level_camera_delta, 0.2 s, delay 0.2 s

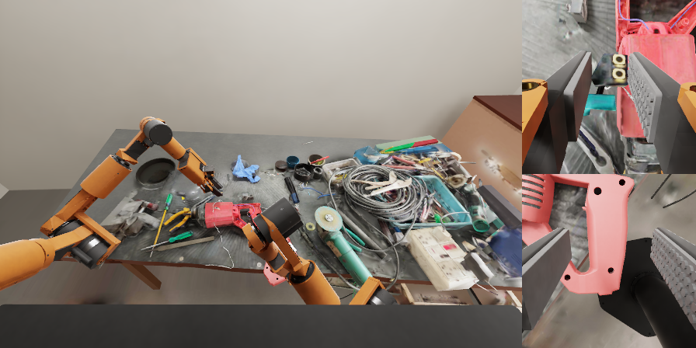R 73 666 243, 27 95 18, 56 0 -83, 54. L -160 623 507, 42 91 7, 7 4 -100, 25. Base. Camera 751, 0 73 69, 100 0 0

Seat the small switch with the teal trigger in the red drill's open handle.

R500500500500500500501 L523500490500499501494
